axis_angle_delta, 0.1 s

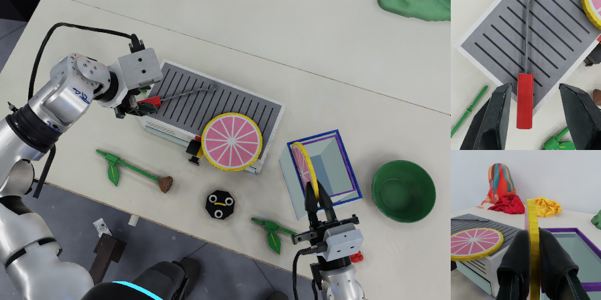R 306 -99 164, 75 65 16, 66 -75 -1, 6. L 331 214 138, 36 -36 -86, -71 -71 0, 40. Camera 135 -28 827, 24 11 -96, 44 -90 0

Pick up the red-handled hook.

right position: 0.0 0.0 0.0; gripper: 0.1
left position: -0.2 1.5 0.0; rotation: 0.70 0.69 -0.18 2.2; gripper: 4.0
